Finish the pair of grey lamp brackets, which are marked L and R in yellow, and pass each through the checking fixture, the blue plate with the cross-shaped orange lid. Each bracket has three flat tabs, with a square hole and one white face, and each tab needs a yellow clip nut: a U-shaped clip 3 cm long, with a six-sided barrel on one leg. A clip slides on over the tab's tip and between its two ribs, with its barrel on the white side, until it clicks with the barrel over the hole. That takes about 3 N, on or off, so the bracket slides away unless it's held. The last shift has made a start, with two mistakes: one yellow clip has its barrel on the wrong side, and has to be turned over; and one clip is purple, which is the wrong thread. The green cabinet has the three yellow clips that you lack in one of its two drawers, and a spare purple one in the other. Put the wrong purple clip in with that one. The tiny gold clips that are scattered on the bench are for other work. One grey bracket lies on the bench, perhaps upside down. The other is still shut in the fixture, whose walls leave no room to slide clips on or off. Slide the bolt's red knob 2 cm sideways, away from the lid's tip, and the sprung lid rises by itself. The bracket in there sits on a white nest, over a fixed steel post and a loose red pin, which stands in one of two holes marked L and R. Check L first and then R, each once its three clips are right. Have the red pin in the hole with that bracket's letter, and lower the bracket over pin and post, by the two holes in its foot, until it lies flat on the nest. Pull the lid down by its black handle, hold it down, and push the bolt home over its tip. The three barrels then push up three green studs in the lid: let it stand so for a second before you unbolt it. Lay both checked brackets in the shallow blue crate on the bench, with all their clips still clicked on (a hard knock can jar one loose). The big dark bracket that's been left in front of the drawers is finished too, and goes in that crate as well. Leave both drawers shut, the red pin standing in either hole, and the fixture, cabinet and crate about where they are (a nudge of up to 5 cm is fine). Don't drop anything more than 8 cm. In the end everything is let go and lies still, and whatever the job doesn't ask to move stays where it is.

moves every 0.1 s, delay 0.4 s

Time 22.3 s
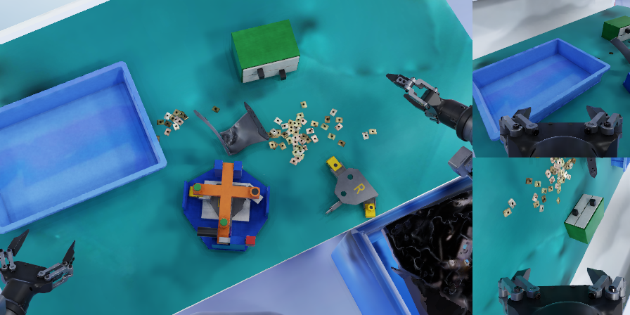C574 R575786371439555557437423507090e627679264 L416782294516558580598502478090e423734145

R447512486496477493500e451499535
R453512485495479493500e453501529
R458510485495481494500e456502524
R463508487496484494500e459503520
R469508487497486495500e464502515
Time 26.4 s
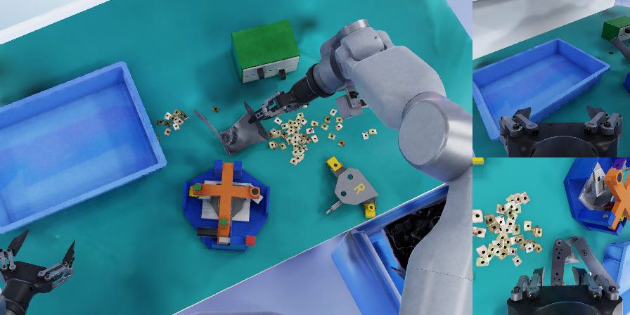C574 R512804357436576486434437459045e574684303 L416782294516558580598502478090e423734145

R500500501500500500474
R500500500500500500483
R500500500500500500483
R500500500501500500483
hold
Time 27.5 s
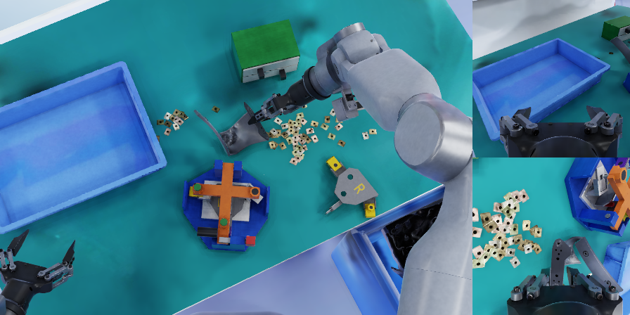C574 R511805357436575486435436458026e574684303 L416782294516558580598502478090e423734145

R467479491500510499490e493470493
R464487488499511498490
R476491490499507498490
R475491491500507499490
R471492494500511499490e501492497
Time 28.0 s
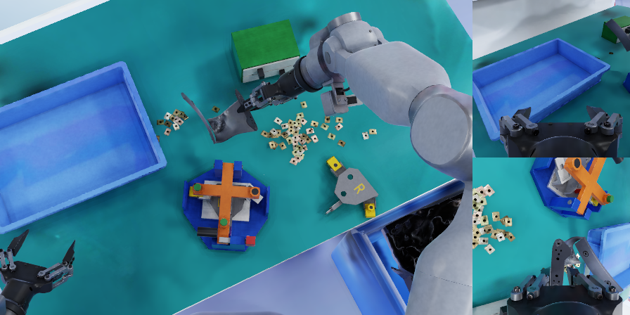C574 R502789357436577495428438468026e574669300 L416782294516558580598502478090e423734145

R462490489500511499490e501494497
R474491492500507501490
R475493492500507501490
R470495495500511500490
R460493489500511500490e496504502
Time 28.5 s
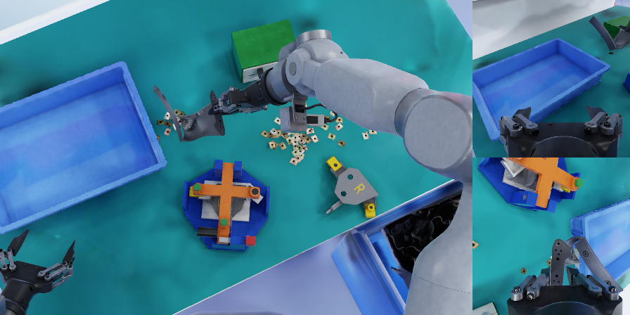C574 R489786354439579505422441481026e571662299 L416782294516558580598502478090e423734145

R475495492500506500490e507510503
R474496491499507502490
R471498495500511501490
R460498488500511501490e489513506
R475499491500507500490e500517506
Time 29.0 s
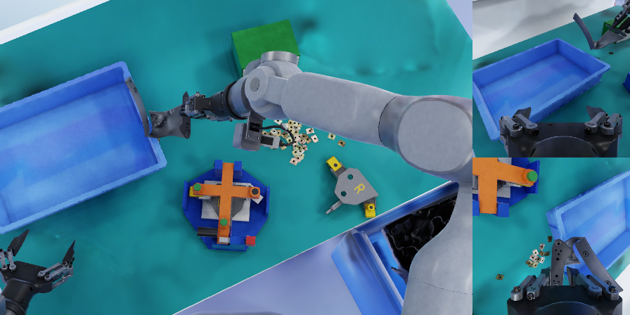C574 R474782352441579516420441494026e569662299 L416782294516558580598502478090e423734145

R475500490499507502490
R471501495500511502490
R461503488500511502490
R474502491500507501490e493523507
R477506493500507501490e495531507
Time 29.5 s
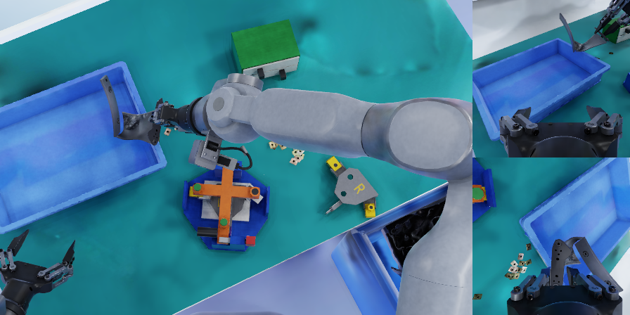C574 R461782350443578527421440508026e567667301 L416782294516558580598502478090e423734145

R472510496500511502490
R468510490500509502490
R480520493500505502490e488533504
R492527500e498538504
R498530499499502500490
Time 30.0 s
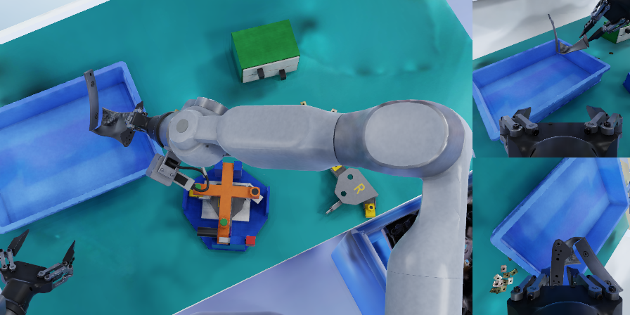C574 R447784348448577538424438521026e561677304 L416782294516558580598502478090e423734145

R498514501
R498512500e502519500
R500514502e504523500
R501516500
R500510501
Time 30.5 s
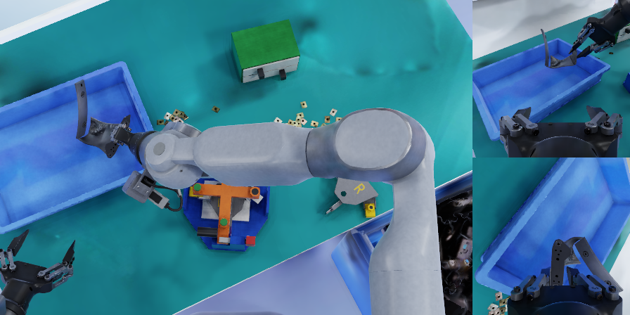C574 R440794346449576541427437526026e554691306 L416782294516558580598502478090e423734145

R500508502
R500506501e502512499
R500506500e503513499
R500505500
R500505501
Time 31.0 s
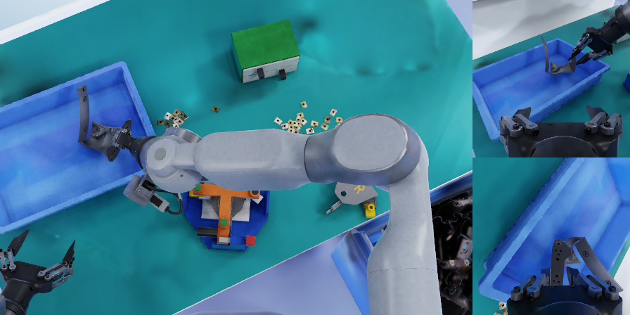C574 R440800346449576542427437526026e555698306 L416782294516558580598502478090e423734145

R500505502
R500505501
R500503500
hold
hold
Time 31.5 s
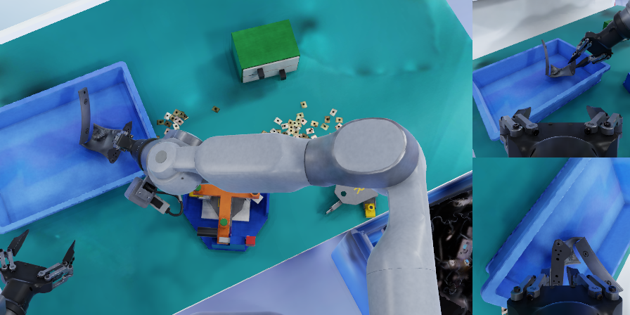C574 R440803346449576542427437526026e555702306 L416782294516558580598502478090e423734145

hold
R499501501500500500516
R499501500500500500516
R500500500500500500514
hold
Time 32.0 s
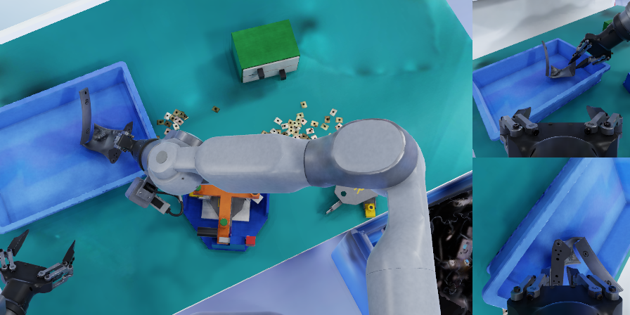C574 R440804346449576542427437526026e555703306 L416782294516558580598502478090e423734145

hold
hold
hold
hold
hold
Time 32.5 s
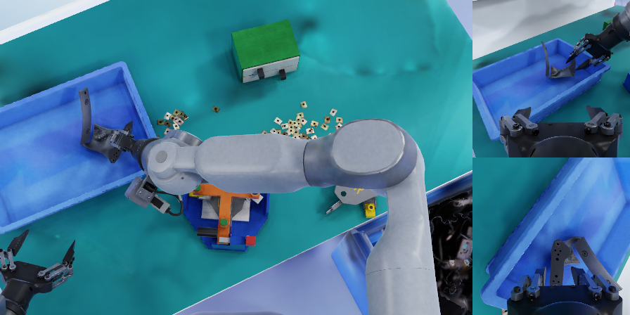C574 R440804346449575542427437526041e555702306 L416782294516558580598502478090e423734145

hold
R508488494
R515475489
R514465489
R508461491
R511465489500499498488
R518470486500499496488e519483498
R523482480499498494491e519487498
R526491477499497493500
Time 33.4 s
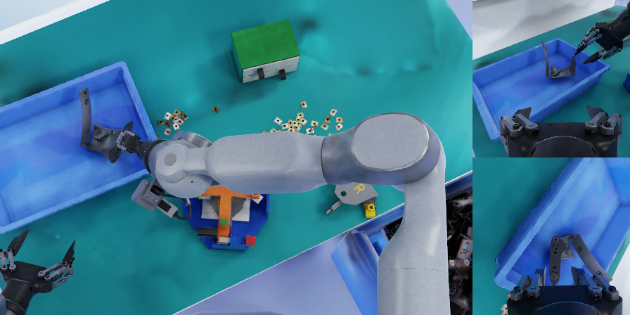C574 R445794343450576542427437526041e561696306 L416782294516558580598502478090e423734145

R525495478499497492500
R527497479499497492500
R529498478499497492500e513488497
R531499477498497491500e513490496
R529498477498496491500
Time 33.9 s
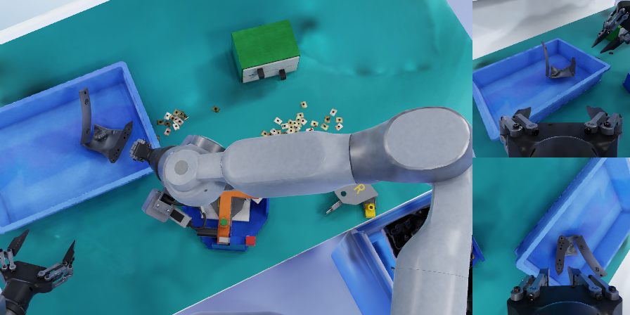C574 R455785334456581539421445525030e569686305 L416782294516558580598502478090e423734145

R527496478499496492500
R529497478499496492500
R530498477498496491500
R530498477498497491500
R529498478498497491500e510492496
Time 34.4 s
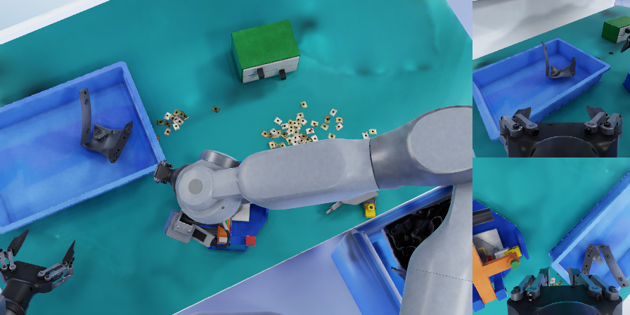C574 R469784322467588534412458521030e574679303 L416782294516558580598502478090e423734145

R530499477497496492500e511494496
R528497477497496493500
R530497477498496492500
R530498477498496491500
R530499477497496491500
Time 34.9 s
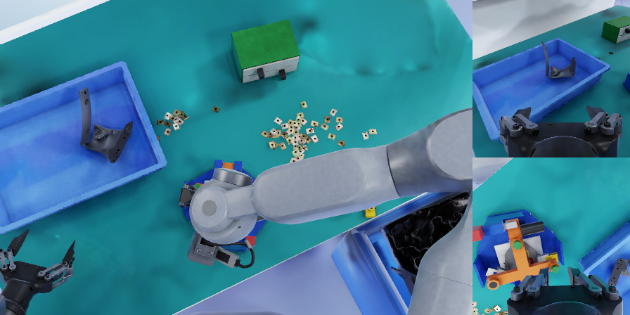C574 R484783310479593529405473517030e578672300 L416782294516558580598502478090e423734145

R527498480497496493500
R518499487498498495500
R515499490499499496500
R515499489499498496500
R515499489498498496500
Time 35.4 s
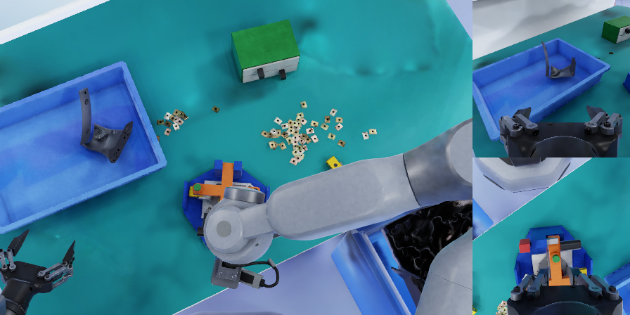C574 R498782298490597523401487511030e581667298 L416782294516558580598502478090e423734145

R512499492498499497500e505501499
R509499494499499497500e504502499
R506499494
R505499495
R505499496500499499500
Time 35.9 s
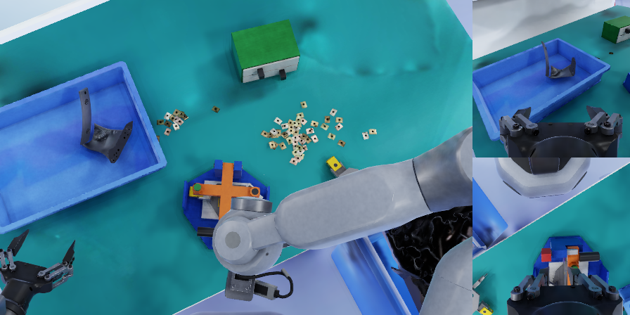C574 R505782292496598519400495508030e583665296 L416782294516558580598502478090e423734145

R505499497500499498500
R506500497
R505500496499499498500
R504500498
hold
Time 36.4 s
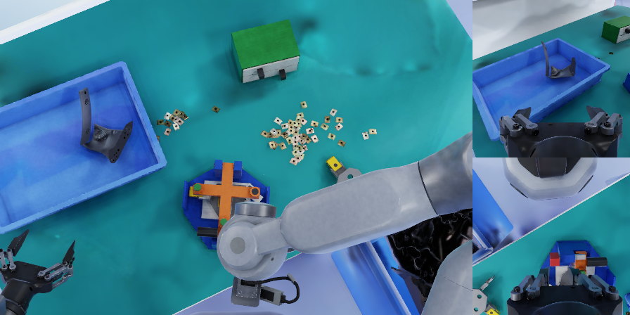C574 R508781290498598518400497506030e584665296 L416782294516558580598502478090e423734145

hold
hold
L500500501e498500501
L500499504501503503500e492499502
L501497509501506505500e482497505
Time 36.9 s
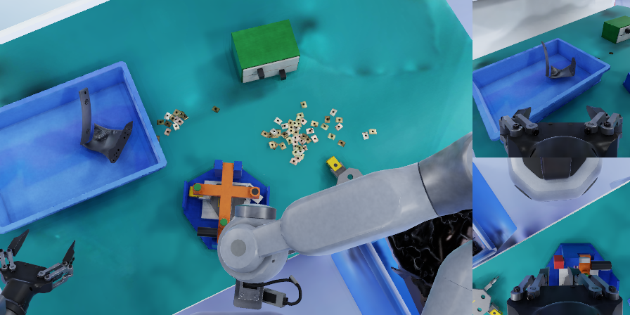C574 R509781289500598517400499505030e584664296 L416782294516558580598502478090e422734145

L502497513502508508500e473496509
L503495518503511510500e467494512
L505494521503514512500e460492517
L507492525505516514500e454489522
L511491527506518515500e451485527
L515492528505520517500e448482533
L520491529506523518500e447478540
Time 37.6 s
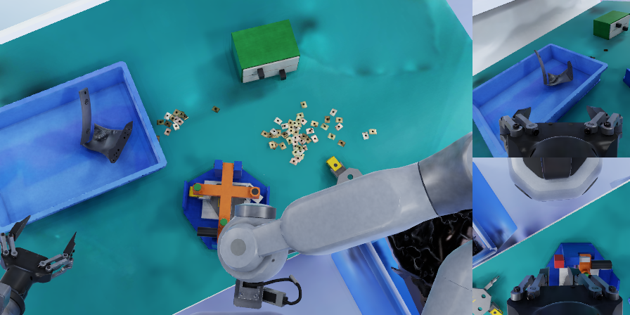C574 R510781289500598518400499505030e584664296 L417779300520557580592516465090e411731150

L526490529507525518500e448474546
L529492527507526519500e451470552
L535493525507528519500e455467558
L539495521507530519500e460464563
L542498517507531519500e467460567
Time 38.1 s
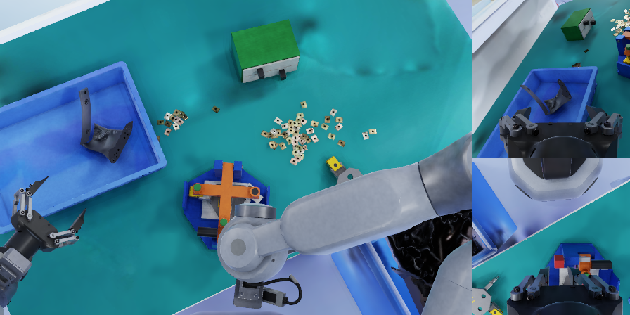C574 R510781289500598518400499505030e584664296 L425774314532555577565546440090e386722168

L543501511506532519500e474457570
L543505505505533519500e483456571
L541508500505533519500e491455571
L538512495504533518500e500455570
L535514491503532517500e508455569
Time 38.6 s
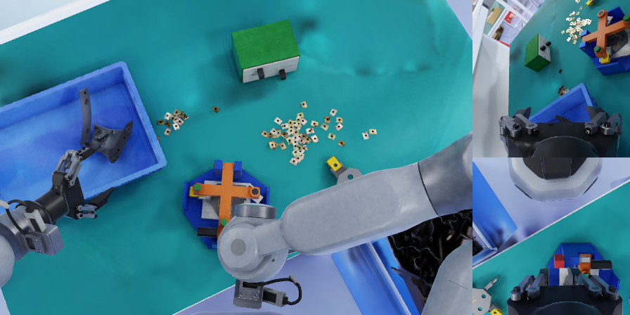C574 R510781289500598518400499505030e584664296 L445771324551559563508569428090e367704199

L528516488502531518500e515456565
L523516485501530517500e521459560
L518516485501529516500e526462555
L512517485500526515500e529466550
L507516485499524514500e531470544
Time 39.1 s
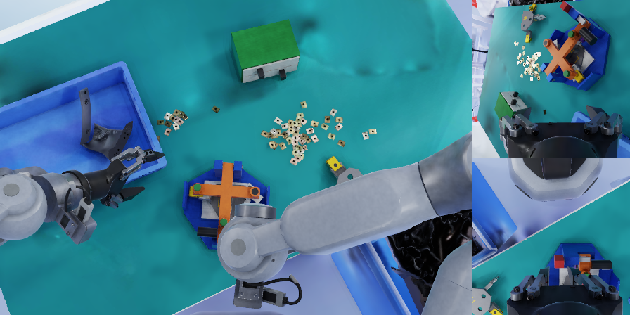C574 R510781289500598518400499505030e584664296 L466776321559573535447568449090e367681234

L503514487499521513500e531474537
L500512490500518512500e529478531
L499510491500516510500e526482525
L498508492499513508500e522486520
L497505495499509506500e517490514
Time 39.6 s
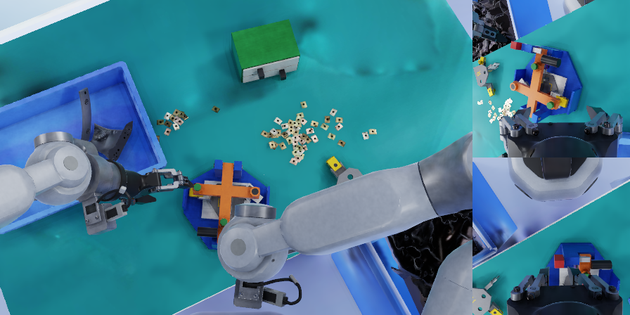C574 R510781289500598518400499505030e584664296 L474784313548587508414549485090e380664260

L498503498500505504500e510494508
Le504498503
hold
hold
hold
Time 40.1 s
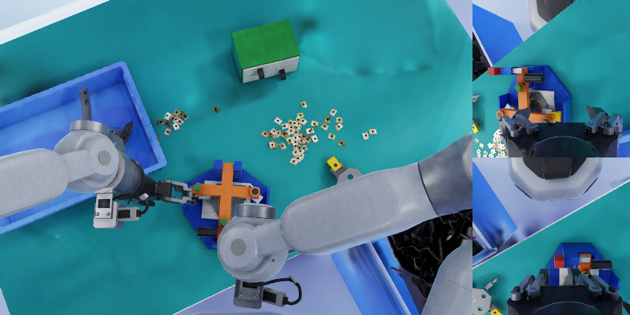C574 R510781289500598518400499505030e584664296 L473788308535594498407535506090e392656270

hold
R499508503 L500500501500500500460
R499516505 L500500501500500500460
R499518504499501501500 L500500501500500500460
R499516502 L500500500500500500460
R499514503 L500500500500500500465
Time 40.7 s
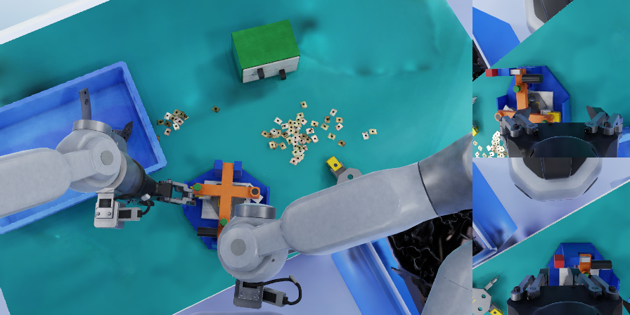C574 R510782289500598518400499505030e584665296 L473788308534594498406534507085e393656271

R499514502 L500500500500500500479
R498509500 L500500500500500500492
R499503499 Le504496501
R498500500501499500478 Le504496501
R498500500501499500478
